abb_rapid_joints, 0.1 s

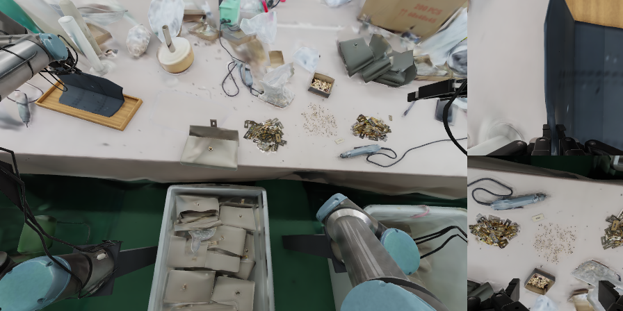R joints 44 -127 111 -96 -70 -42, 371 -545 426, 48 -1 -88, 1 100 -1, 88. L joints 96 -48 65 -125 -99 -64, 823 658 161, 32 -12 -94, -88 34 -34, 9. Camera 72 2 762, 42 -7 -91, -7 -100 4
T_ROB_R: MoveAbsJ [44.0,-127.1,111.1,-95.5,-70.4,-41.9], vmax, fine, tool0;
T_ROB_R: g_MoveTo 87.6;
T_ROB_L: MoveAbsJ [96.3,-47.8,64.8,-125.0,-98.9,-64.3], vmax, fine, tool0;
T_ROB_L: g_MoveTo 9.1;

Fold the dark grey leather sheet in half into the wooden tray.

T_ROB_L: MoveAbsJ [97.1,-48.9,70.6,-131.4,-100.1,-63.9], vmax, fine, tool0;
T_ROB_L: g_MoveTo 0.1;
